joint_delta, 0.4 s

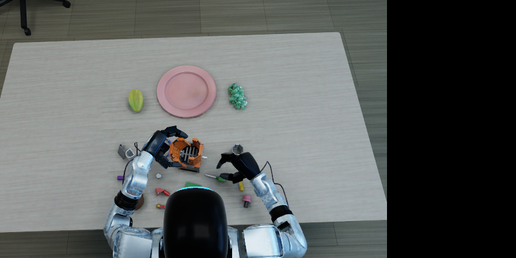R joints -14 -42 17 7 -10 -30 -4, 235 -86 114, -23 92 -32, 82 36 45, 21, tips -51 69 119, -49 95 126, -62 41 42. L joints -32 29 -10 -26 2 46 -18, 285 38 201, -16 -87 -46, 98 -21 7, 79, tips 12 39 134, 14 130 131, 45 43 58. Camera -10 0 1082, 38 0 -92, -4 -100 -1

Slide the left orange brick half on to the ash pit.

R474416497476169409372507t500501500i500499500 L383499343720614455543457i500500500
